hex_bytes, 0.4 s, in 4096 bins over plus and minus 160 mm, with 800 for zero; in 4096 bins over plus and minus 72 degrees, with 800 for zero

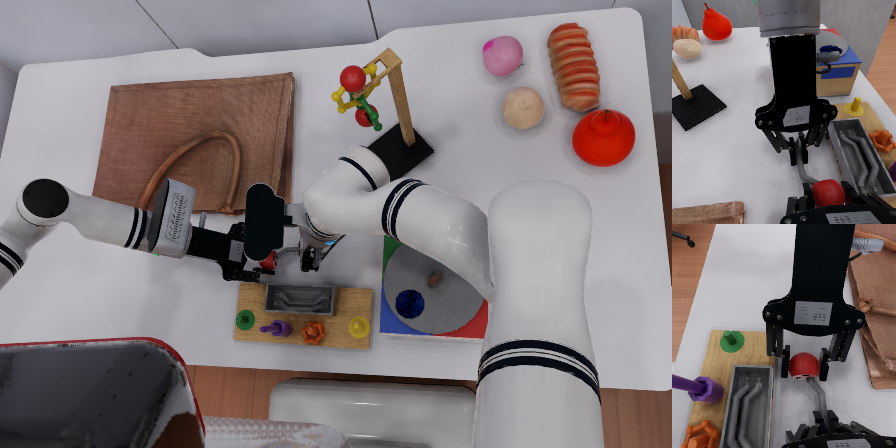R -233 798 182, -42 91 0, 0 0 100, 7. L -292 784 165, 67 74 -8, -12 0 -99, 33. Camera 831, -21 94 26, 98 22 0

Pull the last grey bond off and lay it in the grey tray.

75D7FE7AE800800800FFF81B7FE7FF800800800FFF
